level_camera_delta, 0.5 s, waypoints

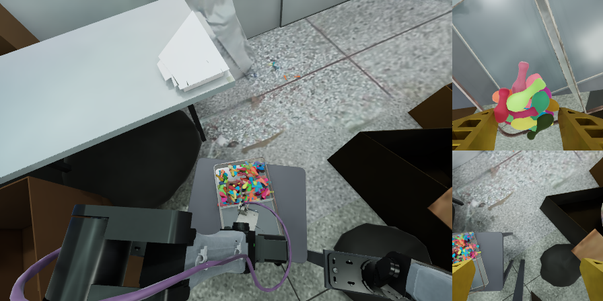R 382 244 178, 8 87 48, 99 -2 -14, 93. L -5 663 -27, -1 100 1, 96 1 -29, 51. Camera 561, -6 92 38, 100 7 0

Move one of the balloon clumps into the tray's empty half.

R500500500 L501513498499498499494
